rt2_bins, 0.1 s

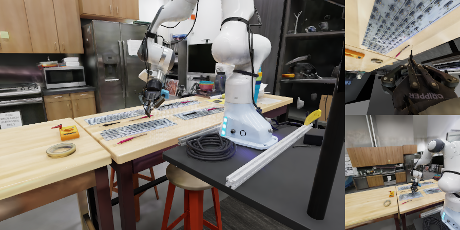R 340 195 97, -40 59 -70, -82 -57 -1, 10. Camera -413 720 358, 71 -64 -29, -67 -74 -1

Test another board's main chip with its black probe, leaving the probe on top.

0 128 128 123 130 129 128 254
